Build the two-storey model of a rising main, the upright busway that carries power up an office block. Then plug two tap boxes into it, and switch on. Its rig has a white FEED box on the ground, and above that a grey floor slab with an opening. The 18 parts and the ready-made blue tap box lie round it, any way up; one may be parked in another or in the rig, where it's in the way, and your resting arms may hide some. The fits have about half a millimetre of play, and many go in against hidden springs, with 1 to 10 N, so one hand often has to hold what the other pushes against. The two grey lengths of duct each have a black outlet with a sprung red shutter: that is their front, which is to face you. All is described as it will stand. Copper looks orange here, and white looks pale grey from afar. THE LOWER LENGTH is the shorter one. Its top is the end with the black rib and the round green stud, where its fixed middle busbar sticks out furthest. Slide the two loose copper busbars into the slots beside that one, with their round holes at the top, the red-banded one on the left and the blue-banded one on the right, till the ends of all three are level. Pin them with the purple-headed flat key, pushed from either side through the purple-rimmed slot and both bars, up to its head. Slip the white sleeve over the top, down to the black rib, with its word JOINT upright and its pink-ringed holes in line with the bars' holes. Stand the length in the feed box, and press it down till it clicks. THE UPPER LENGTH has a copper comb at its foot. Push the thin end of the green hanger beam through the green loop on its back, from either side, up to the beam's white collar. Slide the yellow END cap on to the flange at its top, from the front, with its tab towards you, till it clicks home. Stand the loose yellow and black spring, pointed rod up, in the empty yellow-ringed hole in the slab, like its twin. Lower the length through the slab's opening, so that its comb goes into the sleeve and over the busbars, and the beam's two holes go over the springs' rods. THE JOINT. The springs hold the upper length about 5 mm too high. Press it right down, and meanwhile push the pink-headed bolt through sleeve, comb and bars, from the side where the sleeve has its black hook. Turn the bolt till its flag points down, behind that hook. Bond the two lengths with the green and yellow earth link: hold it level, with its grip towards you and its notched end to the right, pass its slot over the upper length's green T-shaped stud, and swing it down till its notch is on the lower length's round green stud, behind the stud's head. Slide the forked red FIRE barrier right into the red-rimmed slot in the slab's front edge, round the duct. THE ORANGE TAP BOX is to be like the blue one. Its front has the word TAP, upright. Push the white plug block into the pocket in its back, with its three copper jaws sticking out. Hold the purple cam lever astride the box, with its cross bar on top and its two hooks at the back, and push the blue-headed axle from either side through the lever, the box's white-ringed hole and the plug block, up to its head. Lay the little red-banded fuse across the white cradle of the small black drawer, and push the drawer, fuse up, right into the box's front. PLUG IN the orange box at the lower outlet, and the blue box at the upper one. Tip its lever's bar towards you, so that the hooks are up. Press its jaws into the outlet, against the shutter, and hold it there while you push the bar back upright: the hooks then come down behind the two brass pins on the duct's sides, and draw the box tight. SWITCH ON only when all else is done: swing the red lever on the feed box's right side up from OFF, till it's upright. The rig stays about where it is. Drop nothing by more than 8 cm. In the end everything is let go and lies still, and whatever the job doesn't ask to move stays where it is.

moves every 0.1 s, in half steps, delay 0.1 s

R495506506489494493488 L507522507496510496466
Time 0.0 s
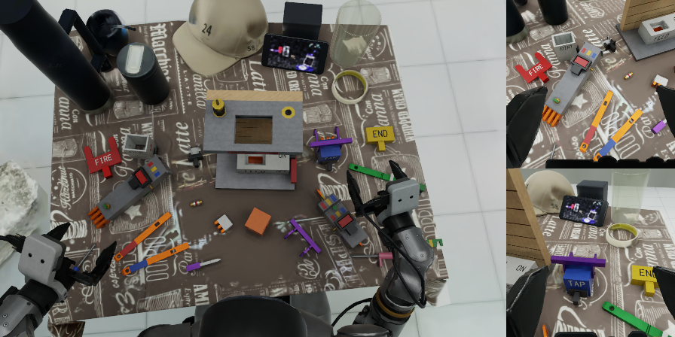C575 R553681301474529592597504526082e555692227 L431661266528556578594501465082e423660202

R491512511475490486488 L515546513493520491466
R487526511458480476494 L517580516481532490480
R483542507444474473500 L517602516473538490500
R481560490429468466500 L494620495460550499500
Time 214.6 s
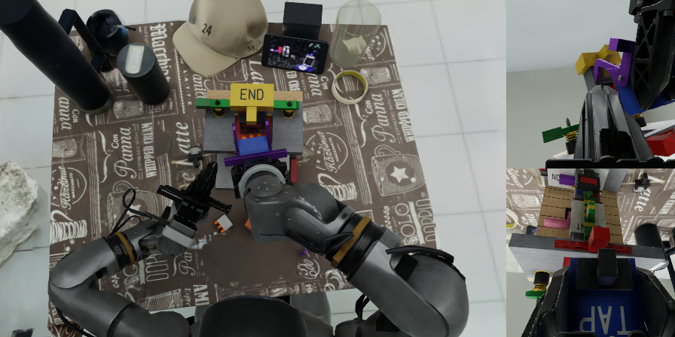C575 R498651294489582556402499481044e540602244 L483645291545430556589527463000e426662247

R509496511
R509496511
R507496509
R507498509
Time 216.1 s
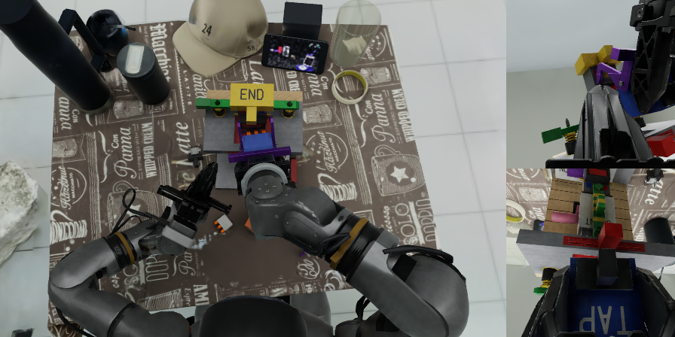C575 R500651296492579561401502485044e541602244 L483645291545430555589527462000e426662247

R499502510e512512521
R497500506
R496498500
R494498499
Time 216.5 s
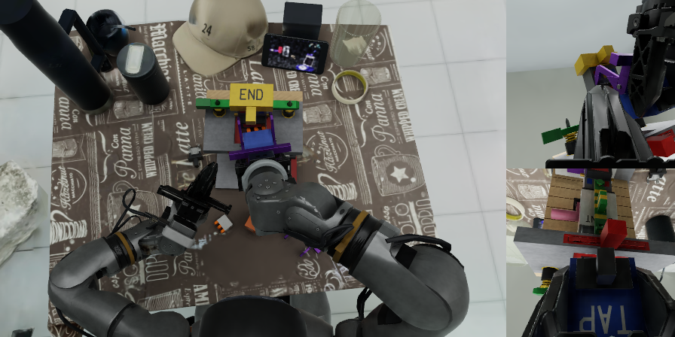C575 R500652298492578562401502485044e542604246 L483645291545430555589527462000e426662247

R492498499
R490498499
R490498499500502502490
R488498499500506502490
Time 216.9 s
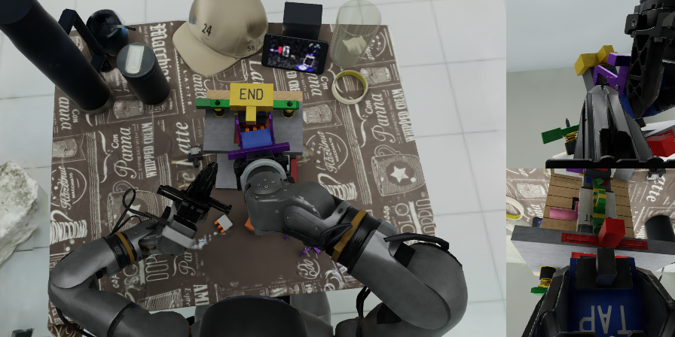C575 R499652298492578562401502485044e541604247 L483645291545430555589527462000e426662247

R488498499500512504490e491504511
R486498499500516504490e489504511
R484496499499518506490
R486496499500520504490
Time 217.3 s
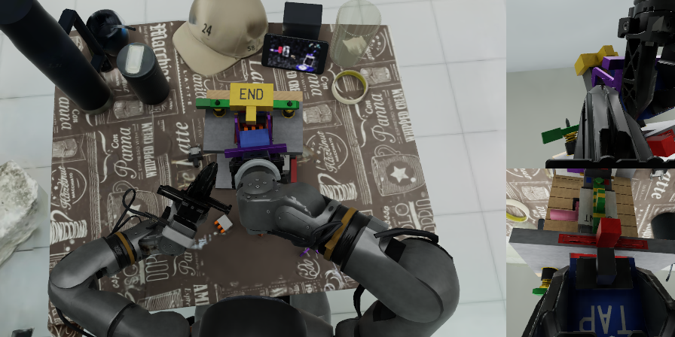C575 R498652298497578562400503492044e540604248 L483645291545430555589527462000e426662247

R490496501500514504490
R494496501500508504490
R496494504
R497496506
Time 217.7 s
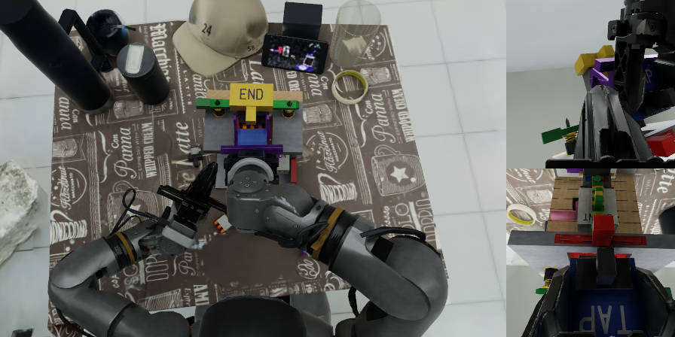C575 R497652299501578562400502499044e537604248 L483645291545430555589527462000e426662247

R499496510
R499496512502502502490
R501494512
R503494514504504502490
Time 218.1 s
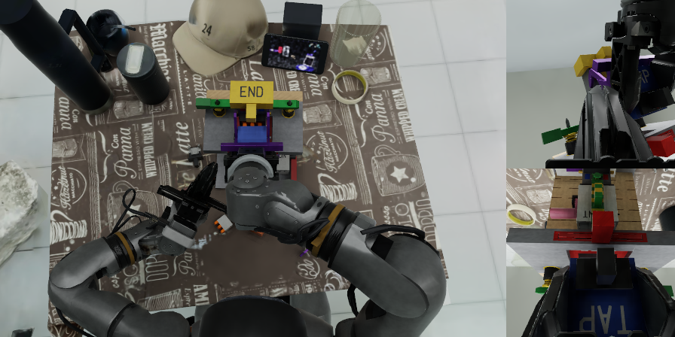C575 R497652300501578562400502500044e537605249 L483645291545430555589527462000e426662247

R503496512
R503496510
R503496508
R503496508
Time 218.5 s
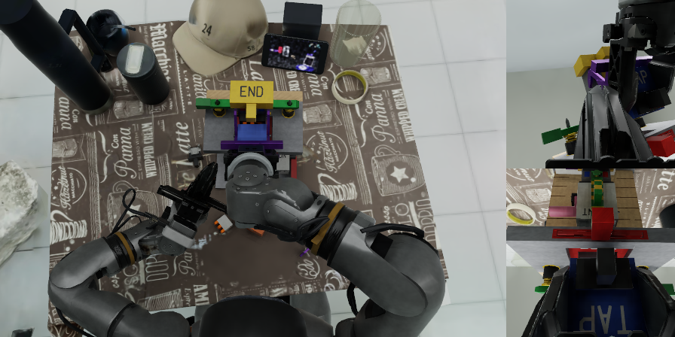C575 R497651300501578562400501500044e537605249 L483645291545430555589527462000e426662247

R503496508
R503496508
R501496506
R502496504
R502498504
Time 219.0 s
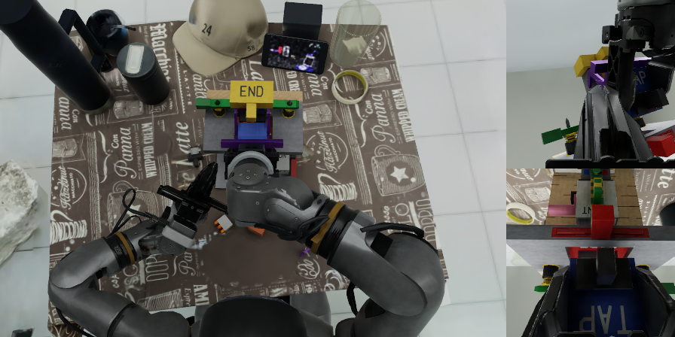C575 R497651301501578563400501501044e537605249 L483645291545430555589527462000e426662247

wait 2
L507490507506500501500
L515480513510500499500
L518474520512500499500
L516474521512500499500
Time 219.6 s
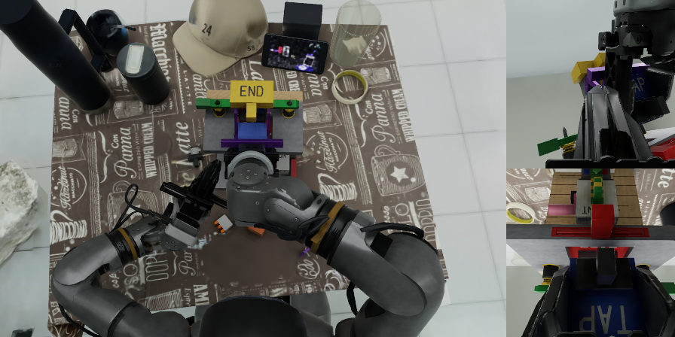C575 R497651301501578563400501501044e537605249 L485642292546428551588529463000e427662249

L508476523508498499500
L504480520
L501484516
L501484516
